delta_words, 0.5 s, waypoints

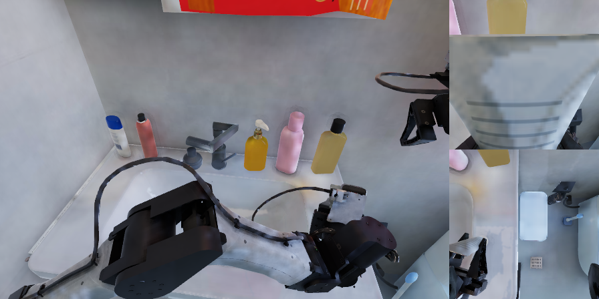R 368 248 327, 5 90 44, 99 0 -10, 98. L 263 452 345, 38 21 90, 92 -8 -37, 38. Camera 554, 0 63 77, 100 0 0

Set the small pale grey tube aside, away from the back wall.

L right 13 down 46 away 39 cw 1 tipleft 5 close 15
